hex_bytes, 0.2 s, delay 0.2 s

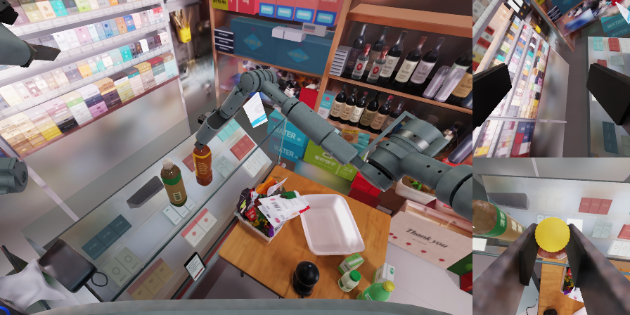R -120 515 594, -49 84 23, 48 5 87, 30. L -423 148 505, -3 45 89, 71 64 -30, 88. Base. Camera 1125, 0 70 71, 100 0 0

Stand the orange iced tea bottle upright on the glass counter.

8157EE80A7F07FA7FDFFF7FC7FE7FE80080080000C800800800
